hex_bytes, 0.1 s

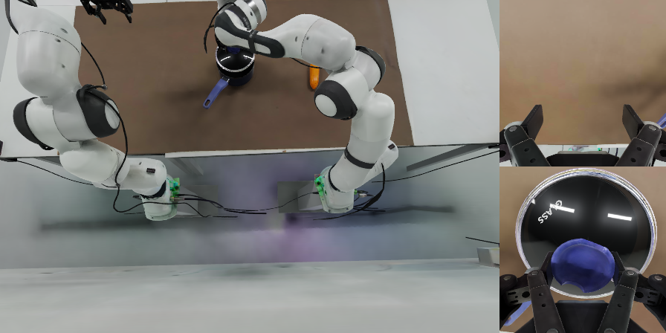R -61 971 711, 0 100 1, 98 0 21, 63. L -466 808 700, 2 100 -7, 100 -2 5, 87. Camera 1137, 0 98 21, 100 0 0

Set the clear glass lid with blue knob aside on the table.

8007FA802800800800BE2800800800800800800012
